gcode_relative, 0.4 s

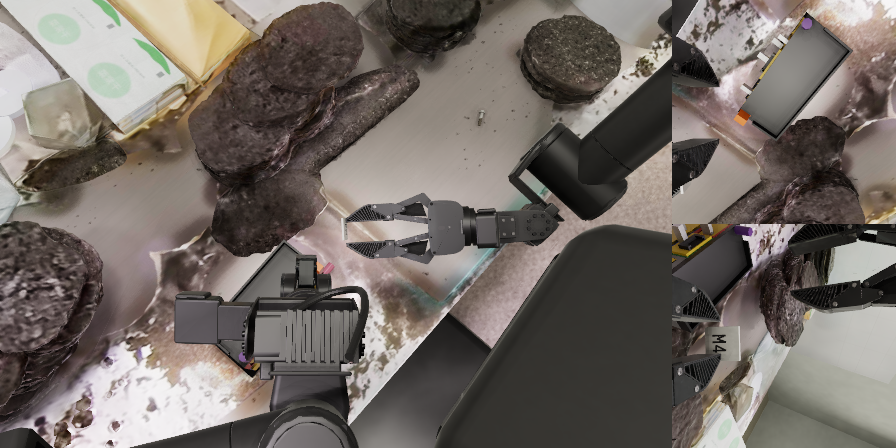R 314 -111 246, 71 67 -21, 70 -64 31, 31. L 294 6 291, 29 -21 -93, 63 -69 35, 50. Camera 178 68 946, 22 -23 -95, -72 -69 0

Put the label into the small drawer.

T1 G91 G1 X-3.8 Y46.2 Z-2.9 A3.9 B-5.5 C0.0 S0.0
T2 G91 G1 X0.0 Y0.0 Z0.0 A0.0 B0.0 C0.0 S50.0
